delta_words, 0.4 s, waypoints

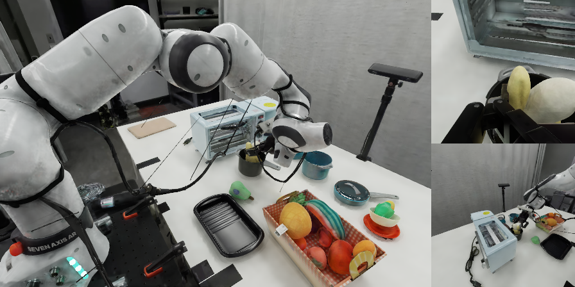R 132 502 817, -55 52 65, 76 -1 65, 67. Camera 615, -2 50 87, 100 4 0

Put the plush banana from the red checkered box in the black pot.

R left 2 near 1 tipnear 1 close 39
